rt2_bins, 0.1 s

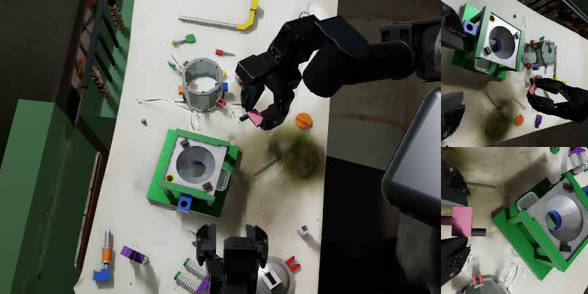R 322 -194 98, 19 43 -88, 79 -60 -12, 42. L 314 78 191, 20 -72 -67, -97 -23 -4, 58. Camera 304 198 1105, 8 -29 -96, -97 -26 0

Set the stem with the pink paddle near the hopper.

0 126 136 136 139 126 131 171 123 128 129 121 126 135 92
